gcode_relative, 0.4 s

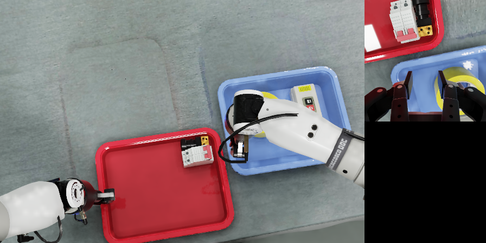R 415 -126 112, 1 3 -100, 97 -24 0, 41. L 334 217 28, -2 -26 -97, -8 -96 26, 18. Camera 191 43 1159, 26 -5 -96, -19 -98 0

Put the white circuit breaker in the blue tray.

T1 G91 G1 X-14.3 Y22.6 Z0.8 A-1.2 B0.6 C10.9 S41.9
T2 G91 G1 X0.0 Y0.0 Z0.0 A0.0 B0.0 C0.0 S0.0
